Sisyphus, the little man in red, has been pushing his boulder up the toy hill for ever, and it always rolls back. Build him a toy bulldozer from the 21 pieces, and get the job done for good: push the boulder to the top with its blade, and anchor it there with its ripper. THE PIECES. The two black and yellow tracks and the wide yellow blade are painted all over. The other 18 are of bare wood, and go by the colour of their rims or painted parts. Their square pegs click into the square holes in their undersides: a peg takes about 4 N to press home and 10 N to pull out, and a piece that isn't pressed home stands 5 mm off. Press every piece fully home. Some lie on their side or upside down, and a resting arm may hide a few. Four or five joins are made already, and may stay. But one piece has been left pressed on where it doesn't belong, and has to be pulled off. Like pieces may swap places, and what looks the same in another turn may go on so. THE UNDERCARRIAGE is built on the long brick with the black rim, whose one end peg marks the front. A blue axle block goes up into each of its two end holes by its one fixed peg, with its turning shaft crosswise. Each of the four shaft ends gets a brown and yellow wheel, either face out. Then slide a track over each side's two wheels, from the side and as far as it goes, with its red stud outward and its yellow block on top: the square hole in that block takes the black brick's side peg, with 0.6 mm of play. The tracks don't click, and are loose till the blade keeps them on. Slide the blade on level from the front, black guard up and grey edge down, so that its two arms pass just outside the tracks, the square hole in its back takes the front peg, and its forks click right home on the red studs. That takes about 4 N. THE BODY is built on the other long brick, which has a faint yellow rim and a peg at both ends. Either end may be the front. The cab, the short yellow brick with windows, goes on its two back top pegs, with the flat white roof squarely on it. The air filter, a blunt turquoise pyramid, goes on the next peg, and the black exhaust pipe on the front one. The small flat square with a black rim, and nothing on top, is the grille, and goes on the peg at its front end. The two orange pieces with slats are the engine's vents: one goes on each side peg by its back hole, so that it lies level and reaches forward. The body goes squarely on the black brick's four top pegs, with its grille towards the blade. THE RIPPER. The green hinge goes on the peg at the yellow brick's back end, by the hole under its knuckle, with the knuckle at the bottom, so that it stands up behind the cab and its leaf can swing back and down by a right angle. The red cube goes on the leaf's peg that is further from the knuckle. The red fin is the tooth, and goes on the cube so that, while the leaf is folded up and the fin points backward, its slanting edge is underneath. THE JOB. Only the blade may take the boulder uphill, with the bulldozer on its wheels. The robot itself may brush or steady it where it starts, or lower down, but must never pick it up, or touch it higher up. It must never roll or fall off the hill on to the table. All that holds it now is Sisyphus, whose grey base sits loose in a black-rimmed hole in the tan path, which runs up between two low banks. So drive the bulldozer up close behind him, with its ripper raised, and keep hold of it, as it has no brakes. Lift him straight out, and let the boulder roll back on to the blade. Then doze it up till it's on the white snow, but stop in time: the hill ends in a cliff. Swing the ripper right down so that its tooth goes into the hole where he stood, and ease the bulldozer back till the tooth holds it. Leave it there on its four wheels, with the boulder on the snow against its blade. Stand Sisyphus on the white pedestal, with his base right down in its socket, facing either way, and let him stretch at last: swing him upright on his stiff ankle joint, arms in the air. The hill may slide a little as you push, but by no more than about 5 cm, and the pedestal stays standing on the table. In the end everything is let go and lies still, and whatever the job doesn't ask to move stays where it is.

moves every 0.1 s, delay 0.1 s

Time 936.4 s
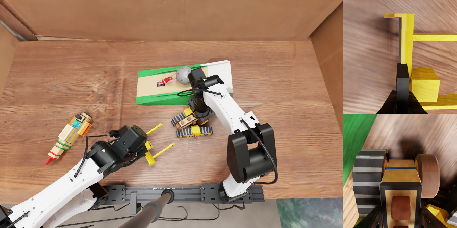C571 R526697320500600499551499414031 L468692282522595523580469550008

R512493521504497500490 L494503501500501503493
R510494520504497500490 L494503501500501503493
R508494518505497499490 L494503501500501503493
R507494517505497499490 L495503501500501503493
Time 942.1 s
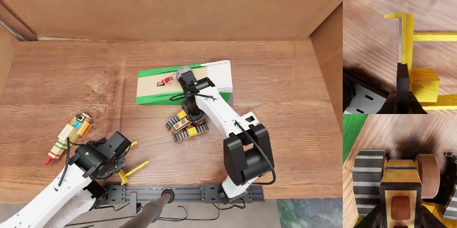C571 R519697317501600499555499417031 L444691266494600502584504554008

R475501477500504501490 L503490507503500499493
R475501477500504501490 L504490508504500498493
R476501477500504501490 L505490508504500498493
R477500478500504501490 L505490508504500498493
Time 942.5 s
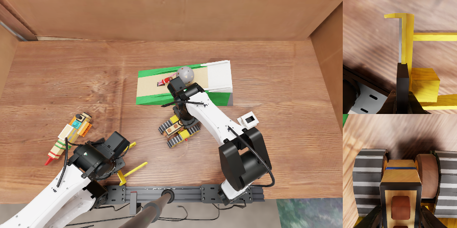C571 R511697312500600499555499417031 L443690266493600502584504554008

R480500479500504501490 L505490508503500498493
R483500481499504501490 L505491507503500498493
R488500484499504501490 L505491507503500498493
R490500485499503501490 L505491507503500498493
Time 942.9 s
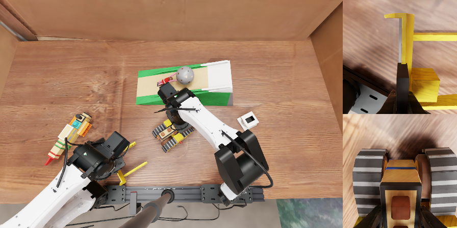C571 R505697308500600500555500416031 L443690266493600502584504554008

R490500486499503501490 L505491507503500498493
R490500485 L505491507503500498493
R492500487 L505493506503500498493
R492500487 L503496503
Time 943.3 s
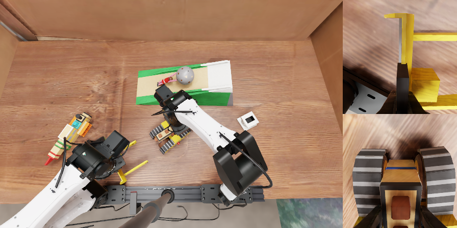C571 R502697307500600500554500416031 L444689267495600504584502554008

R491500486 L501498502
R492500487 L501498501
R494500488 L501498501
R495500489 L501498501
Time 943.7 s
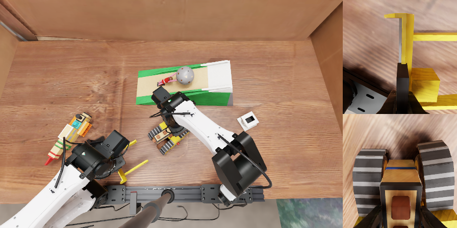C571 R501697306500600500554500416031 L444688268495600505584502554008

R496500489 L501498501
R496500490 L501498501
R497500490 L501499501
R496500490
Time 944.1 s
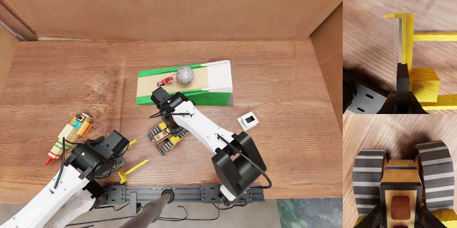C571 R500697305500600500554500416031 L444688268495600505584501554008

R496500490
R497500490
R497500490
R497500490
R497500490
R497500490
R498500491
R499500492
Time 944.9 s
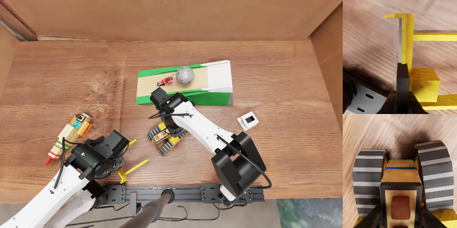C571 R500697305500600500554500416031 L444688268495600505584501554008

R499500492
R500500493
R501500494
R501500494
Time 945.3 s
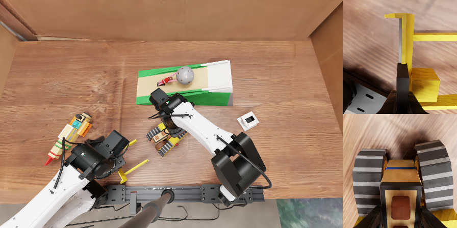C571 R499697305500600500553501415031 L444688268495600505584501554008

R501500494
R501501494
R501500494
R501500494
R501500494
R501500494
R501500494
R501501494
R501501495
R501501497
R501501497
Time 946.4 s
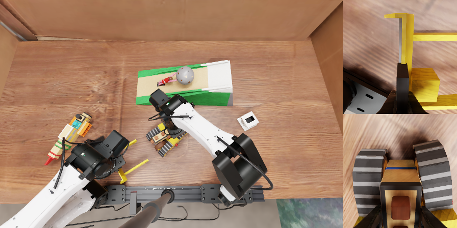C571 R499697304499600501552501415031 L444688268495600505584501554008

R501501497
R501501497
R501501497
R501501497
R500501498
R501501498
R500501498
R500501498
R500501498
R500501498499500500514
R500500498499500500511
R498493502501500501509
R493481510505499503500
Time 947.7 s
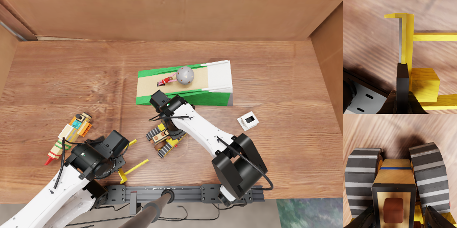C571 R499698303499600499552500414042 L444688268495600505584501554008

R493475512506499503500
R492468513507499504500
R491463515508499504500
R490459516509499505500
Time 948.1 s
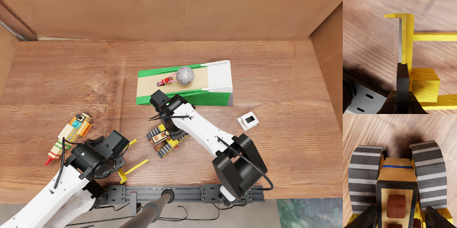C571 R500696302500600497552497414042 L444688268495600505584501554008

R491453516509498505500
R492448516509497505500
R492454515510490505500
R492463513510484505500
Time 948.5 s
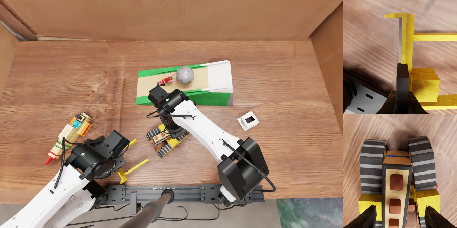C571 R499687302500600496552497415042 L444688268495600505584501554008

R495474508509478504500
R496479506508475503500
R498482504507473502530
R500485502506472501530
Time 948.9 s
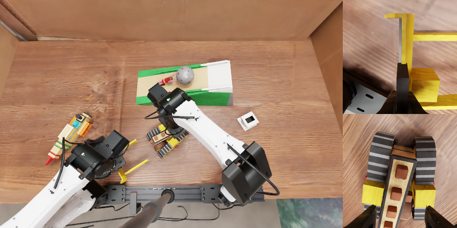C571 R499684301498600498566500425049 L444688268495600505584501554008

R501487500505471501515
R501487499505471501500
R501487500506471501500
R500486501506471502500
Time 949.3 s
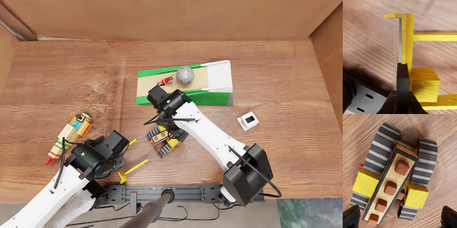C571 R499683299499600497582499443071 L444688268495600505584501554008

R501486501506471502500
R500486502506471502500
R500486501506471501500
R500485501506471501500
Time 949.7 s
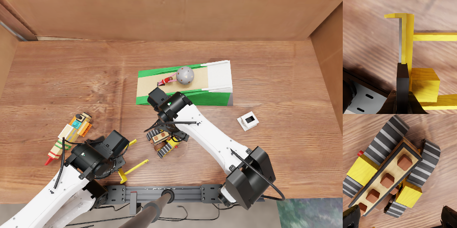C571 R499683297499600498594500465071 L444688268495600505584501554008

R500486501506471502500
R501486501506471502500
R501486501506471502500
R500486501506471502500
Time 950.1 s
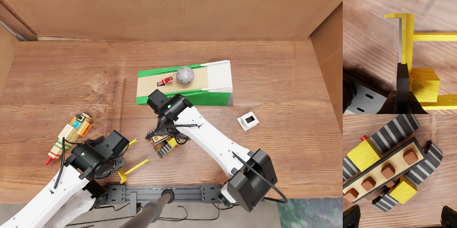C571 R500682295499600498599501490071 L444688268495600505584501554008

R500486501506471501500
R500486501506471501500
R501486502506471502500
R502487502506471502500
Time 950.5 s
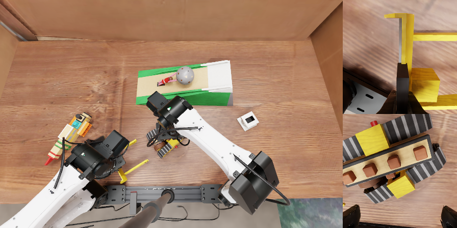C571 R500682293499600497599501515071 L444688268495600505584501554008

R501487502506471502500
R501487501506471501500
R501487501505471501500
R501487501506471502500
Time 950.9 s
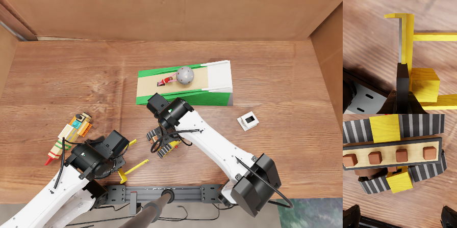C571 R500681292499600497592502540071 L444688268495600505584501554008

R501487503506472502500
R500487503506474502500
R499493504506479502500
R500498504506484502500
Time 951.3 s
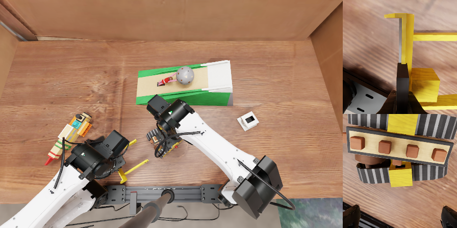C571 R501681290499600497580502560071 L444688268495600505584501554008

R500500505505488501500
R498498508506491502500
R497497509506493502500
R498499509506495502500
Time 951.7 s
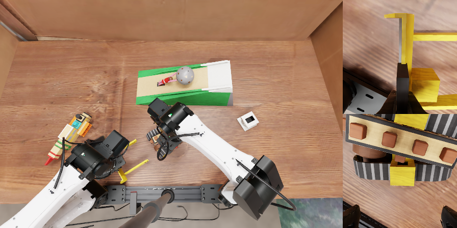C571 R502684288500600496574503567071 L444688268495600505584501554008

R497497510506496502500
R498496509505496501500
R497495510505496501500
R497495510505496501500
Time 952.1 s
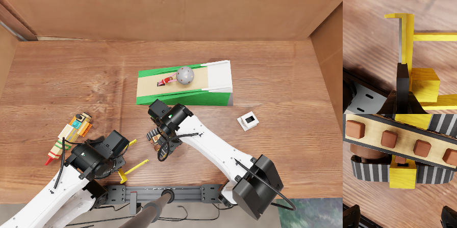C571 R502686288500600496574503568071 L444688268495600505584501554008

R497495510505497501500
R497495510505497501500
R497495510505497501500
R497494510505497501500
R497494510505497501500
R497494510505497501500
R497494510505497501500
R497494510505497501500
R497494509504497501500
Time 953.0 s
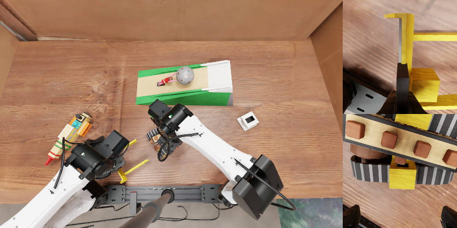C571 R502686289500600496573502568071 L444688268495600505584501554008

R497494508503498501500
R497495507503499501500
R497494507503500501500
R496494507503500501500
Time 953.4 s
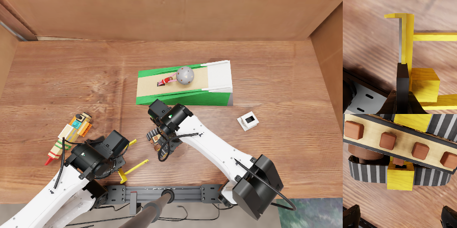C571 R502686289501600497572501570071 L444688268495600505584501554008

R496494506503500502500
R496494506502500502500
R496494506
R496494506
R496494506
R496494506
R496497505502501502500
R497500504502501502500
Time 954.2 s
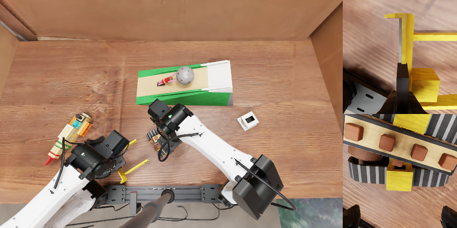C571 R502686290501600498571501570071 L444688268495600505584501554008

R498505502502502502500
R500509499502503501500
R503517495500505500500
R505521491499506499500
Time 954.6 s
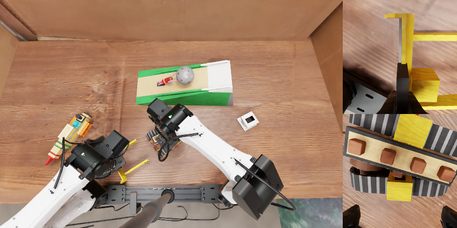C571 R500687292497600502572501570071 L444688268495600505584501554008

R505516492499506499500
R505515492499504499500
R504514495499503499500
R505514494498502498500
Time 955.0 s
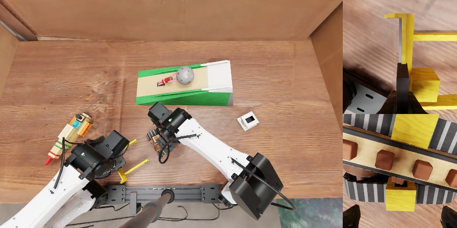C571 R500692291497600502574501567071 L444688268495600505584501554008

R504512494498502498500
R504513494498502498500
R505515494498502498500
R505517493498502497500
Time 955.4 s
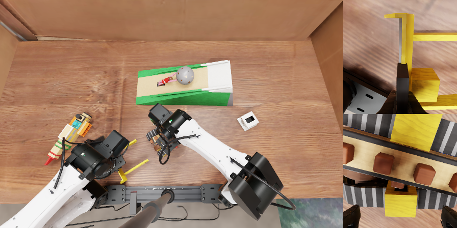C571 R499694291496600503574501567071 L444688268495600505584501554008

R506517493497502497500
R505514494497502497500
R506511494498502497500
R505509494498502498500
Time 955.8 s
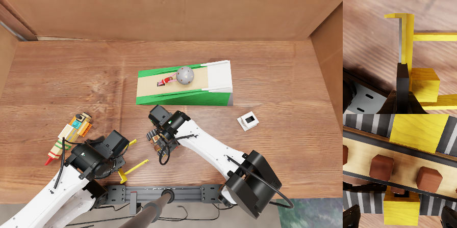C571 R499696291497600502574501567071 L444688268495600505584501554008

R505508494498502498500
R505508495498502498500
R505507495498502498500
R505507494498502498500
R505507494498502498500
R505507495498502498500
R505507494498502497500
R505507494498502498500
R505507495498502498500
R506507494498502498500
R505507495498502498500
R507510493497503497500
R509511491496504496500
R510512490496504496500
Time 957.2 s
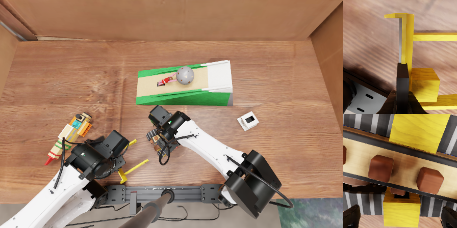C571 R500697291497600502574501567071 L444688268495600505584501554008

R509511491496504496500
R508510492497503496500
R504506496498502498500
R502502498499500499500
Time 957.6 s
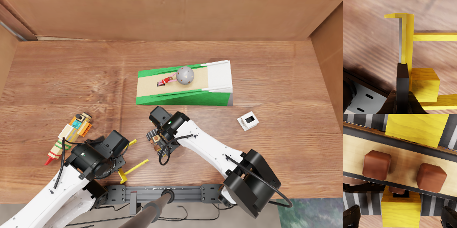C571 R500698290498600501575501566071 L444688268495600505584501554008

R502502498
R502502498
R502502498
R502503498
R502502498
R502502498
R502502498
R502502498
R502503498
R501502498
R501502498
R501502498
R501502499
R501502498499501499460
R501502498499501499460
R501501499500501500460
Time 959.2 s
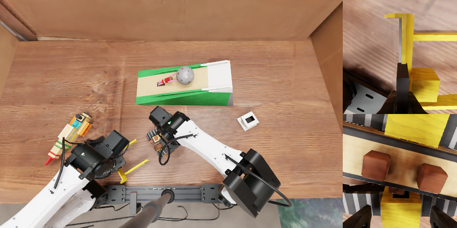C571 R500698290498600500575501566041 L444688268495600505584501554008

R501501499500500500467
R501501498499500499468
R501501498499501499469
R501501499500501500469
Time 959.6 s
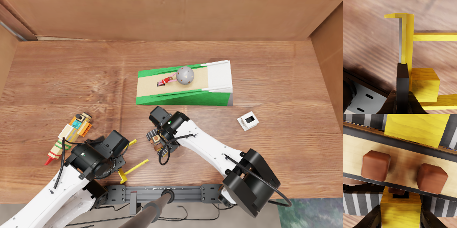C571 R500698290498600500575501566032 L444688268495600505584501554008

hold
R501501498
R501501498
R501501498
R501501498
R501501498
R501501498
R501501498
R501501498
R501501498
R501501498
R501501498
R501501498
R499496500500502501490
R496491501502503502490
R497492498501507502490
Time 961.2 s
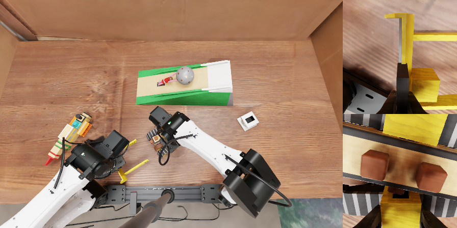C571 R500698290499600501576501565032 L444688268495600505584501554008

R497492496501510502490
R499492497501509502490
R497492497502511502490
R496492497502512502490
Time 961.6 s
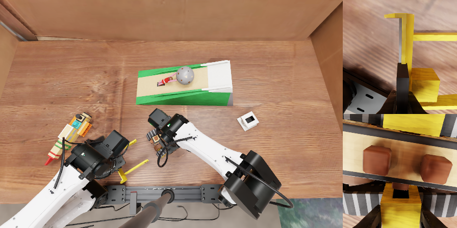C571 R500698288499600501581501558032 L444688268495600505584501554008

R497492498502512502490
R498492500502510502490
R498492502502507502490
R498492503502504502490
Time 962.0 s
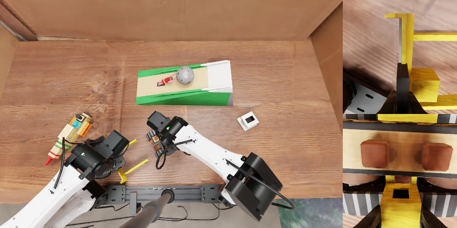C571 R499698286499600501587501549032 L444688268495600505584501554008

R499495503501502501490
R499498503501500500490
R499498503
R499497503
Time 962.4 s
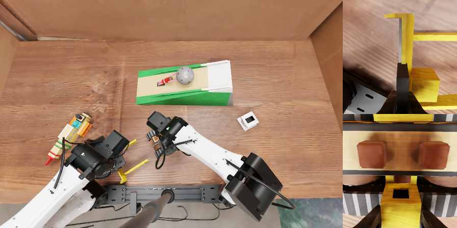C571 R499698286499600501589501547031 L444688268495600505584501554008

R500497503
R499497503
R499498503
R499498503
R500497503
R500497503
R500497503
R500498503
R500498503
R500497503
R500497503
R499497503
R498497505501500500490
R497497506500501500490
R497497507
R496497507
R496496508
R496496508
R496496508
R496496508
R496496508
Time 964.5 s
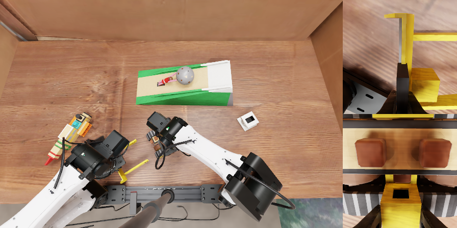C571 R499698286499600500589501546031 L444688268495600505584501554008

R495497507
R496497506
R498497504
R498497504
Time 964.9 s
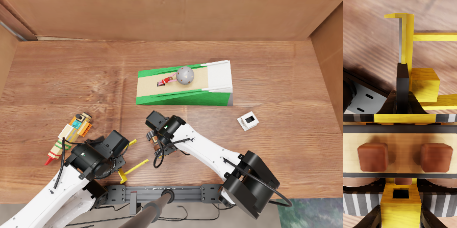C571 R499698286500600499589500546031 L444688268495600505584501554008

R498497504
R498497504
R498497504
R498497504
R499497503
R499498503
R500499502
hold
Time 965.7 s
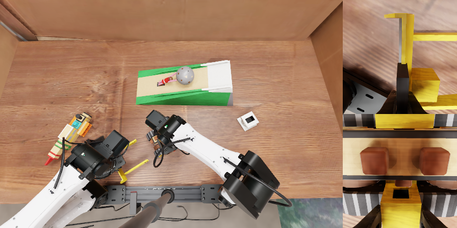C571 R499698287500600500589500546031 L444688268495600505584501554008

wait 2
R500499503
R500499505
R499499504
R499499502
R500500500
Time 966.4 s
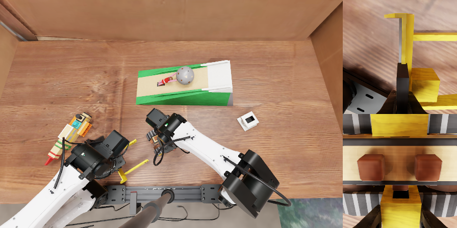C571 R499697288499600500589501545031 L444688268495600505584501554008

R500500499
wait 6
R500501499501500501490
R499502500502501502490
R499502500
R501503499
R502502499
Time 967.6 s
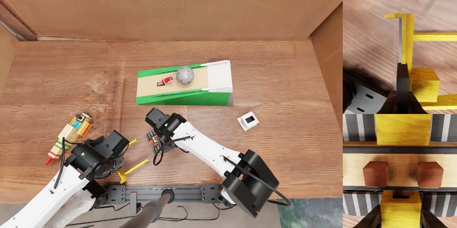C571 R498697289498600502589501546031 L444688268495600505584501554008

R502502499
R501502500
R501502501
R500502503
R499502504
R498502505
R498502506
R496501508
R495499509
